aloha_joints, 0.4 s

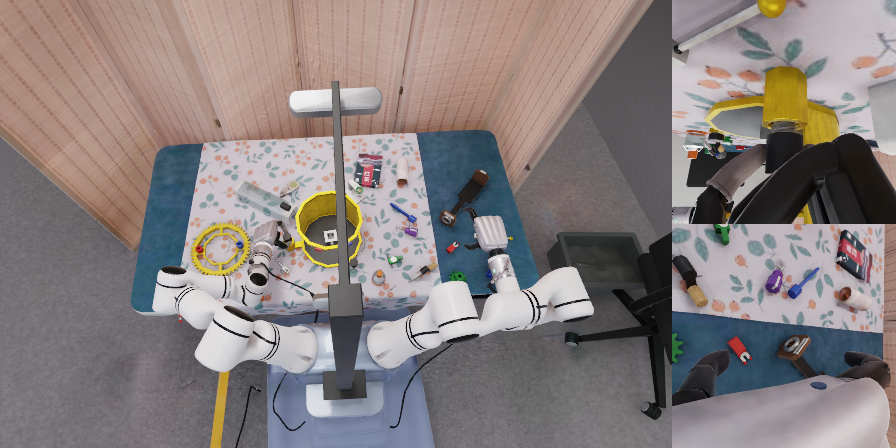R joints 6 -65 3 -90 -86 86 -5, 345 -414 182, 50 40 -77, 84 1 55, 102, tips -12 71 143, -18 159 148, -26 82 95, -39 82 75, -57 86 66. L joints -38 -91 -22 -107 26 69 41, 407 161 73, 16 -78 -61, 97 22 -2, 27, tips 16 94 115, 38 125 140, 39 81 90, 54 82 79, 65 87 60. Camera -183 14 1245, 48 -2 -88, -6 -100 -2
[-0.662, -1.594, -0.378, -1.869, 0.452, 1.202, 0.709, 0.27, 0.016, 0.094, 0.115, 0.038, 0.125, 0.140, 0.039, 0.081, 0.090, 0.054, 0.082, 0.079, 0.065, 0.087, 0.060, 0.100, -1.140, 0.054, -1.569, -1.497, 1.497, -0.087, 1.00, -0.012, 0.071, 0.143, -0.018, 0.159, 0.148, -0.026, 0.082, 0.095, -0.039, 0.082, 0.075, -0.057, 0.086, 0.066]

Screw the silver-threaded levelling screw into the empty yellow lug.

[-0.620, -1.413, -0.360, -1.695, 0.815, 0.687, 0.456, 0.16, 0.016, 0.093, 0.116, 0.038, 0.125, 0.140, 0.039, 0.081, 0.090, 0.054, 0.082, 0.079, 0.065, 0.087, 0.060, 0.100, -1.140, 0.054, -1.569, -1.497, 1.497, -0.087, 1.00, -0.012, 0.071, 0.143, -0.018, 0.159, 0.148, -0.026, 0.082, 0.095, -0.039, 0.082, 0.075, -0.057, 0.086, 0.066]
